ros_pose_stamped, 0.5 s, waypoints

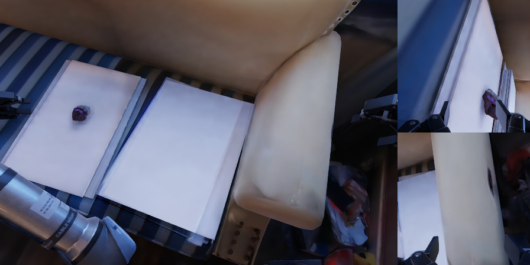R 354 -387 364, 21 37 -91, -44 -79 -42, 87. L 614 617 55, 25 -83 -50, 14 -48 87, 65. Camera 122 -2 875, 42 -2 -91, -2 -100 1
right_pose: {position: {x: 0.3536, y: -0.3874, z: 0.3642}, orientation: {x: -0.945, y: 0.247, z: -0.055, w: 0.208}}
right_gripper: {position: 0.0869}
left_pose: {position: {x: 0.6136, y: 0.6173, z: 0.0554}, orientation: {x: 0.856, y: 0.127, z: 0.075, w: 0.496}}
left_gripper: {position: 0.0651}

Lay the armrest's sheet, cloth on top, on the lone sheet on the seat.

right_pose: {position: {x: 0.3536, y: -0.3874, z: 0.3642}, orientation: {x: -0.945, y: 0.247, z: -0.056, w: 0.209}}
right_gripper: {position: 0.0876}
left_pose: {position: {x: 0.6105, y: 0.6276, z: 0.0883}, orientation: {x: 0.856, y: 0.126, z: 0.075, w: 0.496}}
left_gripper: {position: 0.0876}
